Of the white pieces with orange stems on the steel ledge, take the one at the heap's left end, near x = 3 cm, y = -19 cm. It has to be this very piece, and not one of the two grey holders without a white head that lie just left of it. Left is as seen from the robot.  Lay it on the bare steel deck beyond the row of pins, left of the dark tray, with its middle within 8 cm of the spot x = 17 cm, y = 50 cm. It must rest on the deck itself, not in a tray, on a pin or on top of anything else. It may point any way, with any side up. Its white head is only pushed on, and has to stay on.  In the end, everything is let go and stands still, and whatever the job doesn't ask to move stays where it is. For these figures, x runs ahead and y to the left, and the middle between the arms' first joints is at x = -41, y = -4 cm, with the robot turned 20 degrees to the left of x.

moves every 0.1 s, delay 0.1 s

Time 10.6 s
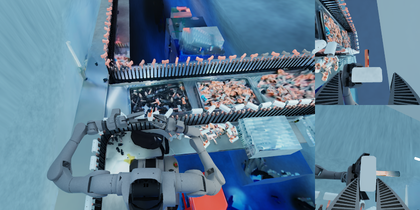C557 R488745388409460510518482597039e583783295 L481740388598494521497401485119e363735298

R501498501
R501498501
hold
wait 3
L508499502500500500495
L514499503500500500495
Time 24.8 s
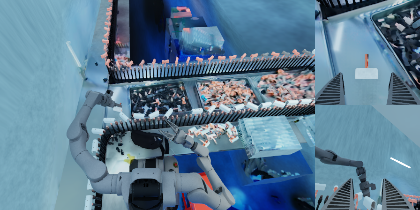C557 R509756380416460537547482587070e589777267 L405813458512590542596500473111e385713345

hold
hold
hold
hold
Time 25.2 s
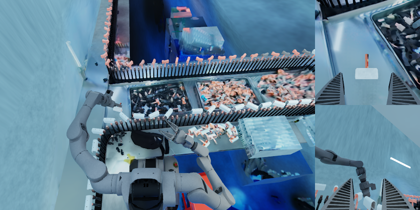C557 R509756380416460537547482587070e589777267 L405813458512590542596500473111e385713345

done
